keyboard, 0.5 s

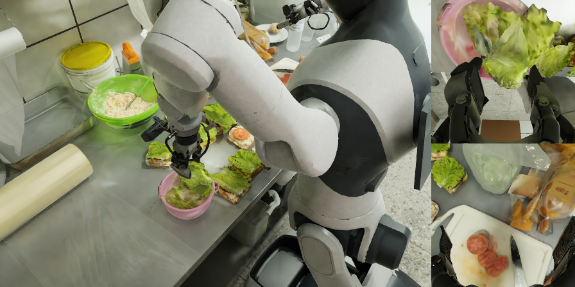R 244 619 1263, -80 53 27, 32 1 95, 121. L -76 716 607, 0 100 0, 57 0 82, 49. Camera 872, 0 72 70, 100 1 0

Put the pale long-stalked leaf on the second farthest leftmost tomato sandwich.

L> d26 f2 w40 e12 x4
